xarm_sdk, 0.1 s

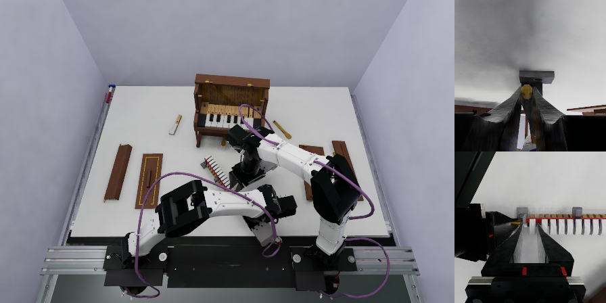R 214 -19 103, -10 12 -99, 82 57 -2, 20. L 177 -43 31, 27 17 -95, -57 82 -1, 11. Camera -159 19 971, 51 -1 -86, 1 -100 1
right.set_servo_cartesian([213.9, -19.3, 103.2, -179.0, -8.7, 124.5])
right.set_gripper_position(184)
left.set_servo_cartesian([176.9, -42.5, 30.6, -179.2, 18.6, -145.0])
left.set_gripper_position(97)

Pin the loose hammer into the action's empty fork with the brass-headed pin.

right.set_servo_cartesian([223.6, -23.6, 132.2, -179.9, -8.9, 124.6])
right.set_gripper_position(186)
left.set_servo_cartesian([176.9, -42.5, 30.6, -179.2, 18.5, -145.2])
left.set_gripper_position(0)
